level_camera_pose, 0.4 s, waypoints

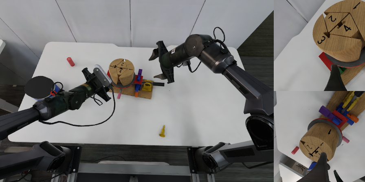R 86 486 353, -46 85 26, 28 41 -87, 71. L -134 556 331, 35 59 72, 61 44 -66, 47. Camera 765, 2 90 44, 100 -2 0
R522622338454585526528541413071 L466639333535559572561544434047

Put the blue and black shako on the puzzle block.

R522622338454585526528541413072 L455644328526574562533554422046
